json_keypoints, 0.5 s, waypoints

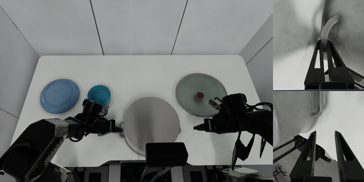R 185 -213 87, 11 57 -81, 5 -82 -57, 30. L 197 118 18, 2 -75 -66, 1 -66 75, 9. Camera 6 53 764, 47 -2 -88, -1 -100 1
{"right": {"points": [171.7, -281.3, 184.4, 184.1, -192.1, 101.3, 186.6, -233.1, 72.7]}, "left": {"points": [195.4, 207.9, 97.5, 197.5, 108.0, 29.3, 197.2, 127.4, 7.3]}}

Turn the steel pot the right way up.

{"right": {"points": [188.4, -273.7, 172.0, 192.1, -181.3, 92.3, 192.7, -215.9, 64.6]}, "left": {"points": [194.8, 207.6, 96.6, 195.5, 110.9, 24.8, 195.5, 124.2, 9.8]}}
